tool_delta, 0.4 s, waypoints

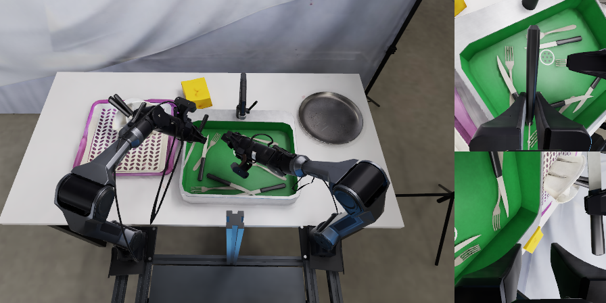R 2 817 478, -65 47 60, -55 -83 5, 32. L -100 787 479, 46 85 26, 78 -24 -57, 9. Camera 974, 0 88 47, 100 0 0

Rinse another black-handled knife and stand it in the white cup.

R484460507532498525501 L529436474519528485491
